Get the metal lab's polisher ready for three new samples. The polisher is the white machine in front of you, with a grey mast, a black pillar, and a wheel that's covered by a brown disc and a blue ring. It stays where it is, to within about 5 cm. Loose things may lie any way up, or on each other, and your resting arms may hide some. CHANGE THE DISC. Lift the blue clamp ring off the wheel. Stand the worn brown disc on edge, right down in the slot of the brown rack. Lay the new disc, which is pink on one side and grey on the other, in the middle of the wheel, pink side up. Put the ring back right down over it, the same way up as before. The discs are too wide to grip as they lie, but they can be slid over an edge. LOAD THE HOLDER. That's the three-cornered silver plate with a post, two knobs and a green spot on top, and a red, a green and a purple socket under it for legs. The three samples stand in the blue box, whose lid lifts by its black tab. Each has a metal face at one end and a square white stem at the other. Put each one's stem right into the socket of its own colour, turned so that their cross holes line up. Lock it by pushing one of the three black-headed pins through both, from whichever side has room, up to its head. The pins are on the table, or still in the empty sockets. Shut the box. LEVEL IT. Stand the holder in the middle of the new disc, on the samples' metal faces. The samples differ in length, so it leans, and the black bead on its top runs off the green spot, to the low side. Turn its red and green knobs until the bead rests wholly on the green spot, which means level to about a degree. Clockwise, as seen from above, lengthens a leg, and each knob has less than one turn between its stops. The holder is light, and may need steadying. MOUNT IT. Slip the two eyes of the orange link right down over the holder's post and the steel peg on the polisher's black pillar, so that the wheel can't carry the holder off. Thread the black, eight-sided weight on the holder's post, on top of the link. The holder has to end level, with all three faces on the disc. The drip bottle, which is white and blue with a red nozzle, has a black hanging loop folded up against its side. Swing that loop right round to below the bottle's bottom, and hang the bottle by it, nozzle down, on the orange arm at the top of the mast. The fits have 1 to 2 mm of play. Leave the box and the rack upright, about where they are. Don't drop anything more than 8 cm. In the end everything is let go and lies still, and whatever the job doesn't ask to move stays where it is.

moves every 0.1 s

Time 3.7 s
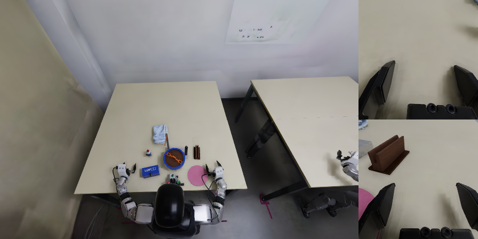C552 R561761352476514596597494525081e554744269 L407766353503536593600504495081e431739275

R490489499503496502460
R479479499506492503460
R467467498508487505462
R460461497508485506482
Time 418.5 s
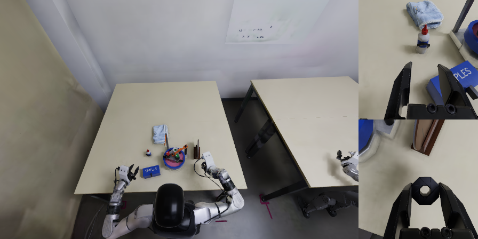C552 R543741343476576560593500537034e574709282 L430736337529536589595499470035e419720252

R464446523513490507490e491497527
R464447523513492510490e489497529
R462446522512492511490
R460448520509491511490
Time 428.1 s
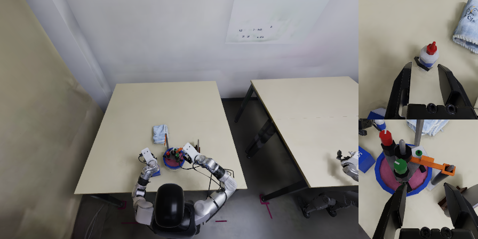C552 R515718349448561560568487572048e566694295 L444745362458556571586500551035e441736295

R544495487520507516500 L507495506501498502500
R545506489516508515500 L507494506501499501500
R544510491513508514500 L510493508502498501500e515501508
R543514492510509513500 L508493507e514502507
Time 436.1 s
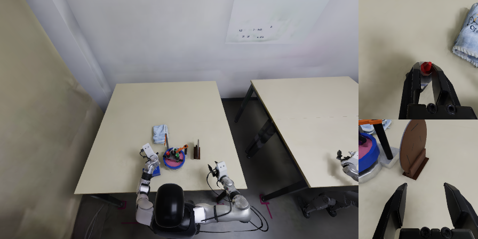C552 R556736341464536586592501538049e574689270 L442749372454554571584501554016e446734300

L500501500500500500484
L500501500500500500484
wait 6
L500495499
L500489499
L501473499500508503490
L502459500501515506490
L491459490501524507490
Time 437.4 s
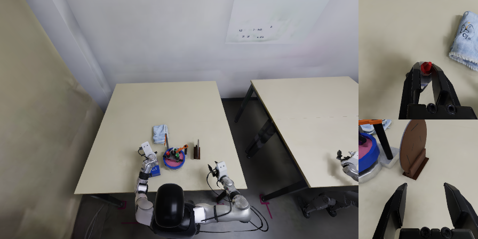C552 R556736341464536586592501538049e574689270 L440740372459551575589506545016e441731299

L484468480501530506490
L475476471502534503490
L477479469503536500490
L478482467504536497490
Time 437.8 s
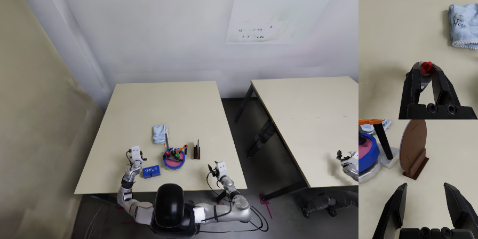C552 R556736341464536586592501538049e574689270 L431735363482551584598511514016e425725287

L480482468506536495490
L483482469507536496490
L485481470508537497490
L486489468505537499490
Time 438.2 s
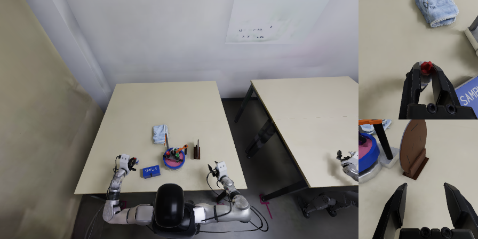C552 R556736341464536586592501538049e574689270 L425735348529550582594503465016e416716268

L485498464502536500490
L481512457498532501490
L477524452494529501490
L481530463494519501490
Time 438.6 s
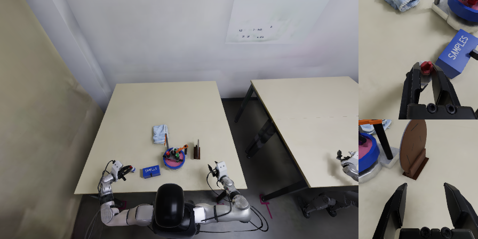C552 R556736341464536586592501538049e574689270 L421740334559551563573501431016e416716266

L486531477495510500490
L493520489498503500490
L494508495
L496500498
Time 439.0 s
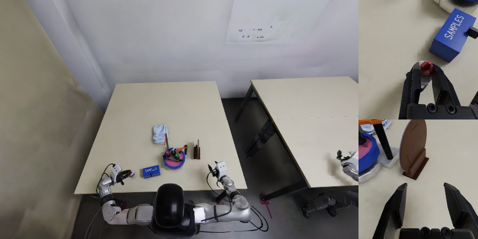C552 R556736341464536586592501538049e574689270 L419746330563553557568499426016e417718267

L496498499
L496498499
L496498499
L496498499
L496498499
L496498499
L496497500
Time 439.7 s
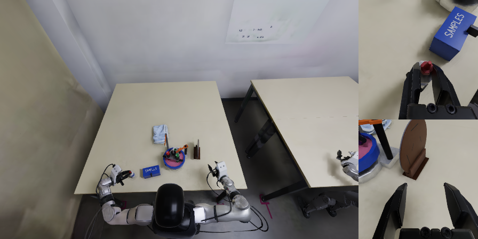C552 R556736341464536586592501538049e574689270 L419747330562554557568499427016e417718267

L497496501
L498497501
L499497501
L500497501
